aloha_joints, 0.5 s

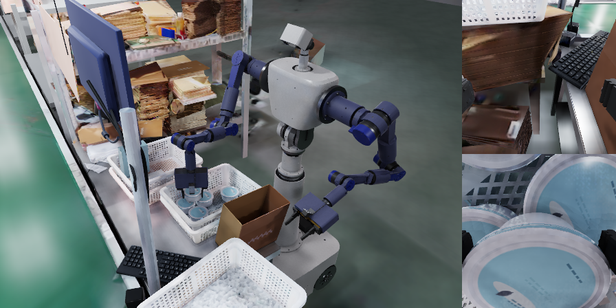R joints -55 111 81 -66 -14 105 -44, 544 -85 113, 0 -3 -100, 87 -49 1, 81. L joints 118 93 -77 -130 21 34 -13, 374 421 227, 94 -2 -35, -2 -100 0, 82. Camera 1080 1033 1188, -46 -68 -56, -83 56 0
[2.061, 1.620, -1.341, -2.271, 0.367, 0.596, -0.227, 1.00, -0.963, 1.940, 1.409, -1.148, -0.239, 1.830, -0.770, 0.99]

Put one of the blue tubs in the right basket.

[2.062, 1.625, -1.337, -2.274, 0.372, 0.597, -0.226, 1.00, -0.928, 1.947, 1.406, -1.235, -0.238, 1.951, -0.783, 0.78]
